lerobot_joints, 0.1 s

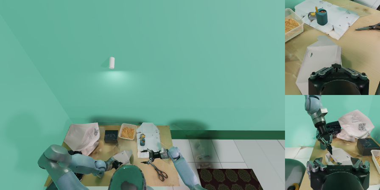R joints -52 45 8 99 21 -6 -65, 363 -57 223, 3 90 -42, 100 -3 0, 86. L joints 145 40 -58 -116 -78 -1 -18, 349 120 100, 34 -47 -82, -81 -58 0, 0. Camera -43 -38 1427, 70 -2 -72, -1 -100 2
{"right_j1.pos": -52.2, "right_j2.pos": 45.2, "right_j3.pos": 8.1, "right_j4.pos": 99.4, "right_j5.pos": 20.8, "right_j6.pos": -6.1, "right_j7.pos": -65.2, "right_grip.pos": 83, "left_j1.pos": 144.5, "left_j2.pos": 40.4, "left_j3.pos": -57.8, "left_j4.pos": -116.2, "left_j5.pos": -77.6, "left_j6.pos": -1.5, "left_j7.pos": -18.1, "left_grip.pos": 0}

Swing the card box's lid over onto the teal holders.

{"right_j1.pos": -52.2, "right_j2.pos": 45.2, "right_j3.pos": 8.1, "right_j4.pos": 99.4, "right_j5.pos": 20.8, "right_j6.pos": -6.1, "right_j7.pos": -65.2, "right_grip.pos": 83, "left_j1.pos": 145.4, "left_j2.pos": 40.9, "left_j3.pos": -58.0, "left_j4.pos": -115.4, "left_j5.pos": -77.6, "left_j6.pos": -1.9, "left_j7.pos": -18.3, "left_grip.pos": 0}
